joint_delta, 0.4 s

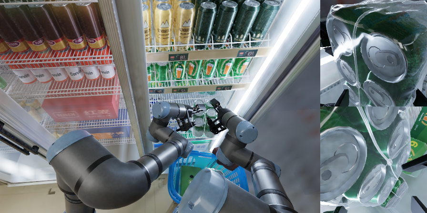R joints 56 -85 128 -180 -59 214, 614 -302 151, 81 7 -58, 46 55 70, 88. L joints 51 -65 105 -181 -108 126, 601 -217 124, 36 -71 -60, 6 66 -74, 88. Camera 73 2 890, 60 0 -80, -1 -100 0

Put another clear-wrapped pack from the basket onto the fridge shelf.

R536553462458476518500 L507534482428514503499
